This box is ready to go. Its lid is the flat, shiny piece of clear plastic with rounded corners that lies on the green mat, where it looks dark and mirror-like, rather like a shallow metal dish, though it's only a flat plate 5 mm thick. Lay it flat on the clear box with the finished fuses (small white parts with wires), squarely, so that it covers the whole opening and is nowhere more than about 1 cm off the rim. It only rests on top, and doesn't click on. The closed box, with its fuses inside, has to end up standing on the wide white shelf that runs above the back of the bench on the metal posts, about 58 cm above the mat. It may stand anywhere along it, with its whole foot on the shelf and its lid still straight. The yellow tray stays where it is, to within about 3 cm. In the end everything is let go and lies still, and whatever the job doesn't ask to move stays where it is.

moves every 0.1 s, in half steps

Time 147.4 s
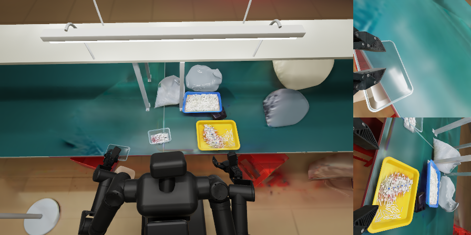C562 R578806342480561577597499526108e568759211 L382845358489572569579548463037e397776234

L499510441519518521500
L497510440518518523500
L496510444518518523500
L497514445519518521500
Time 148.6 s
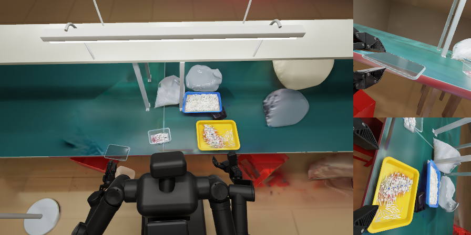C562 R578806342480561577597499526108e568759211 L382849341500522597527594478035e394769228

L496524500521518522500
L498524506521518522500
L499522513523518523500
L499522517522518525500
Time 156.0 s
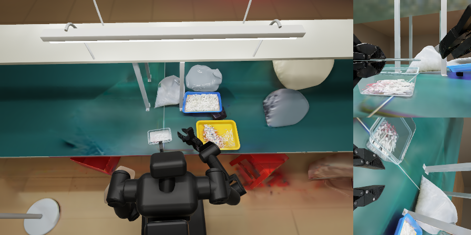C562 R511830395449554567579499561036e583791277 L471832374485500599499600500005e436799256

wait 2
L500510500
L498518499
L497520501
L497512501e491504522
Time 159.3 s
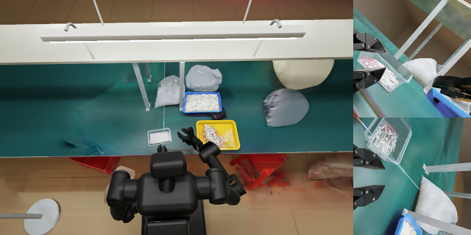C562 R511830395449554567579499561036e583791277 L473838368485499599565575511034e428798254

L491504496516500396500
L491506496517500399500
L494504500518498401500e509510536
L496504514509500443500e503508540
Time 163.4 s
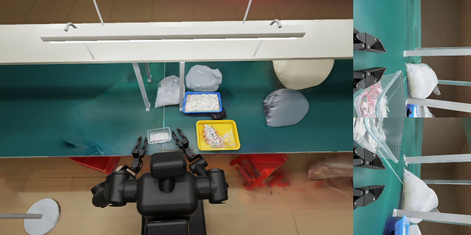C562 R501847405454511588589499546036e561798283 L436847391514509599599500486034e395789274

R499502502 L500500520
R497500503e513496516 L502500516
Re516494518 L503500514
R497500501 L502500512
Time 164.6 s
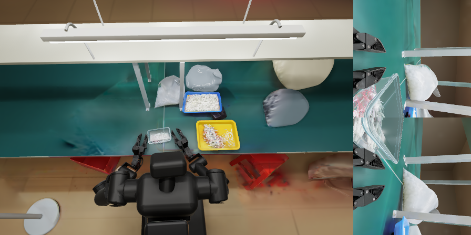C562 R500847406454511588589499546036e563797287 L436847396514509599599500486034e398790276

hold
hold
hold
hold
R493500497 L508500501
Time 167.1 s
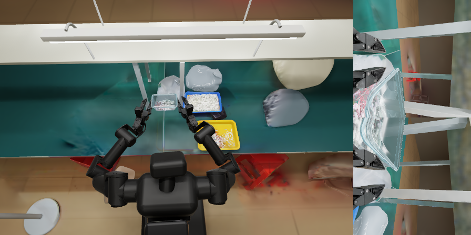C562 R511779437465513593594499535033e578786307 L453779434522511597597501478033e391779302

R496368509504498502500e483482545 L534366517503506497500
R494364504e477480549 L532364511503508497500e520480554
R491364505505498504500 L530364511503508497500e527478559
R493362506505498504500 L533364510503508497500
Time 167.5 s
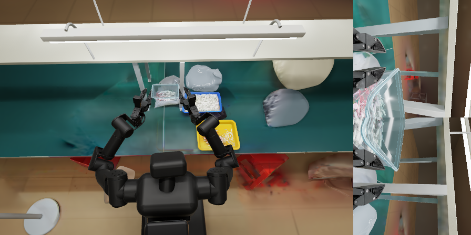C562 R514752440467513594594498533033e575780318 L457752438524511596597501476033e394773315

R492366503 L531366509505506498500
R492364503503498503500 L530366511503506497500
R492364503 L530372511503508499500
R491364505 L530368511503508499500
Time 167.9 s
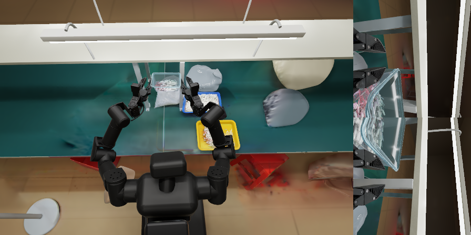C562 R517728442469513594595499531033e570769331 L460727441526510596597501474033e399762328

R493366506504496502500 L530370511501506498500e547436568
R494366504 L531370509503506499500e553430566
R492368503503498503500 L529368508503508497500
R488392502 L526394505503508499500
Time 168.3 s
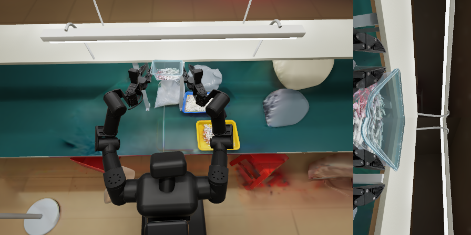C562 R519707444471512595596499530033e566755341 L462706444528510596596501472033e406750339

R486416498e511428526 L523418503
R484458496e519456510 L520460498
R486486496 L520486493
R482502497 L517502496
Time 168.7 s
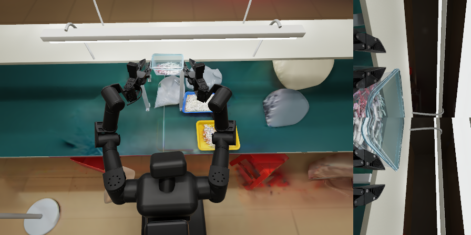C562 R520696444470510595595500530033e567746344 L463696445528509596596501472033e408742342

R482502497 L517500496
R483500495 L518500494
R483500495 L518498494
R483500495 L518498494
R483500495 L518498494
R483500525 L518500525
R481500555 L517500553
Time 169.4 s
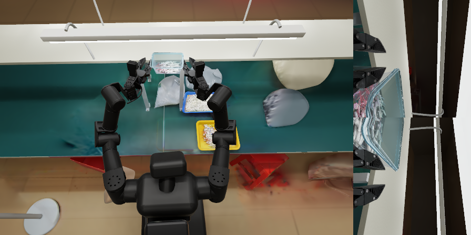C562 R519696449470510595595500530033e568745345 L463696449528509596596501472033e409741342

R481504544 L516502544
R483502545 L518498545
R483500560e501462509 L517496557
R482502568 L516500565
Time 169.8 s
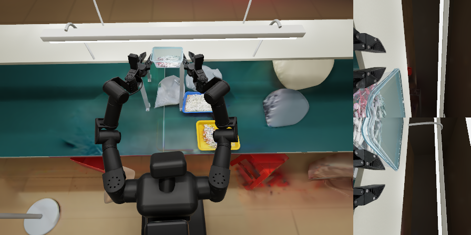C562 R519696461470510595595500530033e568739346 L463696461528509595596501471033e411735344

R483502545 L518498545
R483500545 L517498546
R479498559 L514494560
R480500568 L513498566
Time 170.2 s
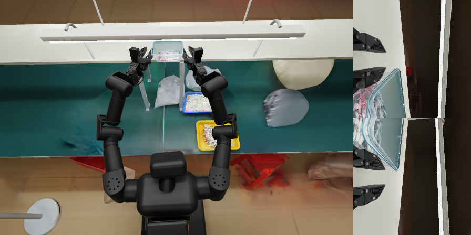C562 R519697473470510595595499530033e565733348 L463697473529509595596501471033e416729346

R480500546 L514494545
R479500543 L514496545
R479502550 L513496551
R480504548 L514500549
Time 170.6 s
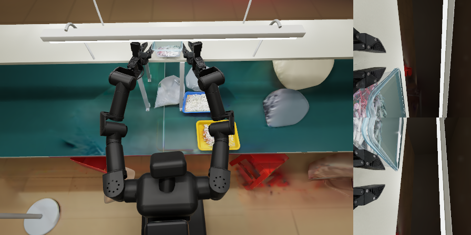C562 R519698484470510595595499530033e560725349 L463698484529510595596501471033e423721348

R481500540 L514496539
R481498518 L514494519
R481504509 L513500510
R480510511e489484500 L512506512
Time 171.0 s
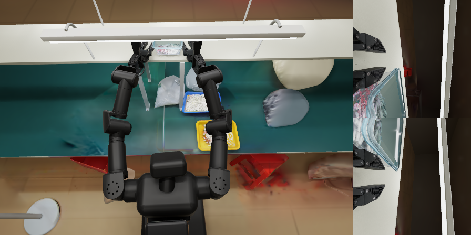C562 R519699489470511595595500530033e555720350 L462700489529510595596501471033e430715348

R480514511e489482500 L512508512
R483508508 L516502509
R484504506 L517498505
R481504503 L514498504
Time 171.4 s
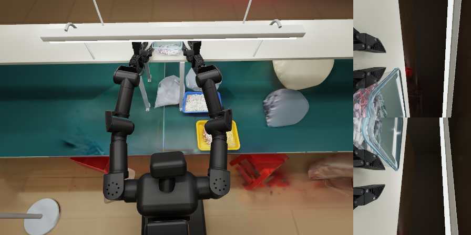C562 R519702492470511595595500530033e554718350 L463702492529510595596501471033e433713348

R480504500 L515498500
R481504499 L514498497
R480508496 L514500497
R478510495 L512504497
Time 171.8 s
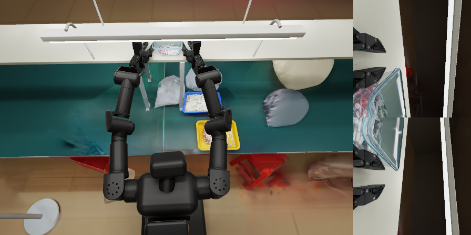C562 R519703492470511595595499530033e554719350 L463703492529510595596502471033e433713348

R480506496 L514502497
R480500496 L514500497
R480500496 L514498497
R480498496 L514498497
R480498496 L514496497e498492499
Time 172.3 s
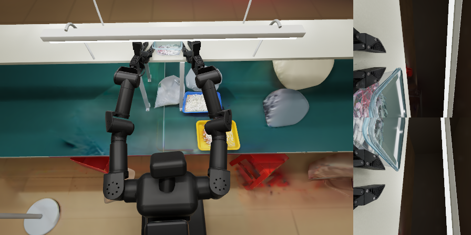C562 R519704492470511595595499530033e554720350 L463704492529509595596501471033e433714348

R480498496 L514496497e498492499
R480498496 L512494498
R480498496 L512494497
R480498496 L512494497
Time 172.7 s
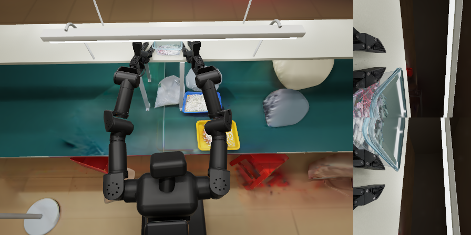C562 R519704492470511595595499530033e554720350 L463704492529510595596501471033e432714348

R480498496 L514494497
R493498495 L501494498
R506498496 L488494497
R522498483 L472492484
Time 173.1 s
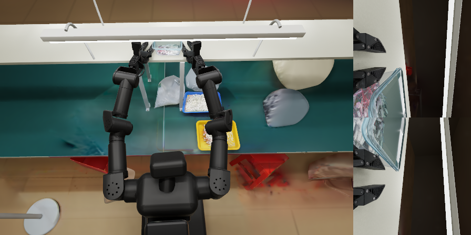C562 R519703491468511594595500532033e556721350 L462703491530509595595501469034e429715348

R540500473 L460496472
R540500456 L462500456
R526500448 L479500448
R516498452 L489498450
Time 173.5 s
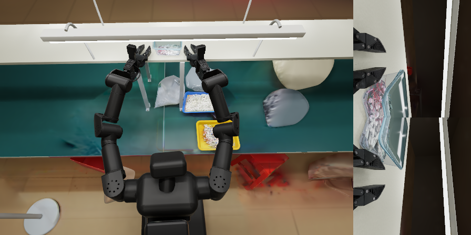C562 R524703483468511594595500532034e566728348 L457702483530509595595501470034e416723346

R516498461 L489500460
R515500476 L489500474
R512498481 L491500481
R510500481 L491500481
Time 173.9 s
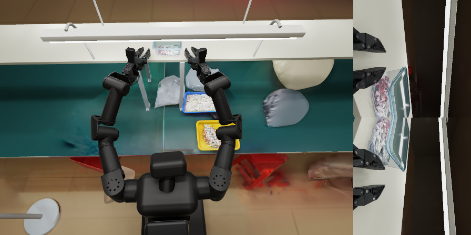C562 R525703476468511594594499533034e571732346 L457702476531509595595501469034e409728344

R512498481 L488500482
R512500488 L488500486
R511500489 L489500491
R510500491 L491500492
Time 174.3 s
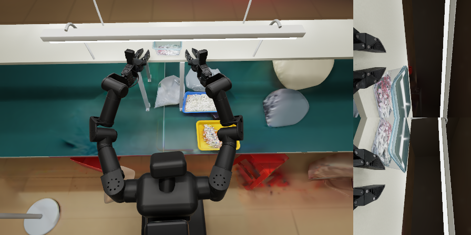C562 R525702473467511594594499533034e573734345 L456702473531509595595501469034e407729343

R512500492 L491502492
R512500492 L491502492
R510498491 L489502491
R509498495 L490500493
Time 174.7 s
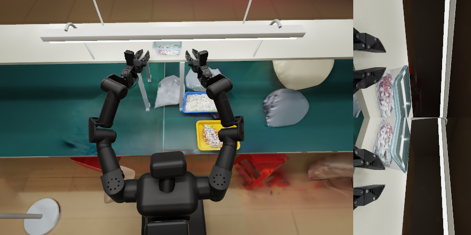C562 R526702471468511594594499533034e574735345 L456702472531509595595501469034e406730343

R509500499 L492500499
R510502502 L493502501
R510500502 L493502501
R506498500 L493502501
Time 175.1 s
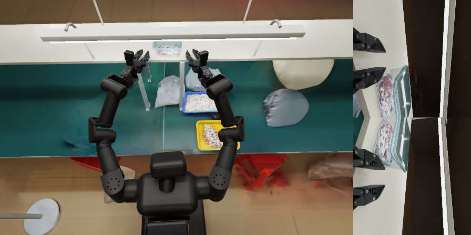C562 R526702471468511594595500532034e575735345 L456702471531509595595501469034e405730343

R504500502 L493502501
L493500501
L496500500
hold
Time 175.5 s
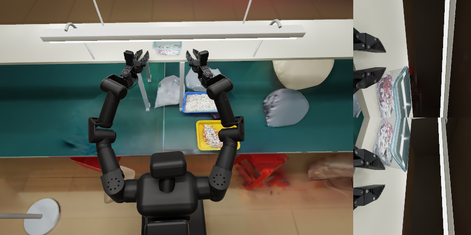C562 R526702471468511594595499532034e575735345 L455702471530509595595501470034e405730343

hold
hold
hold
hold
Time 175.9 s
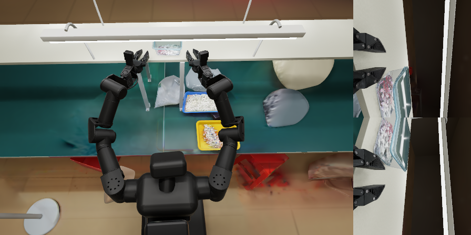C562 R527702471468511594595499532034e575735345 L455702471530509595595501470034e405730343

hold
hold
hold
hold
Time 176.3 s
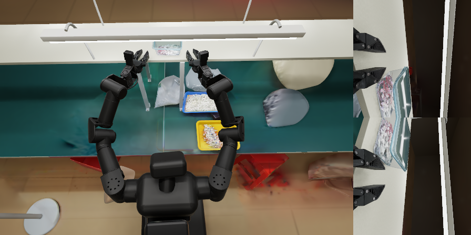C562 R527702471468511594595499532034e575735345 L455702471530509595595501470034e405730343

hold
hold
hold
hold
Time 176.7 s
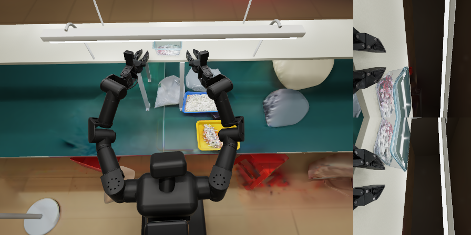C562 R527702471468511594595499532034e575735345 L455702471530509595595501470034e405730343

done
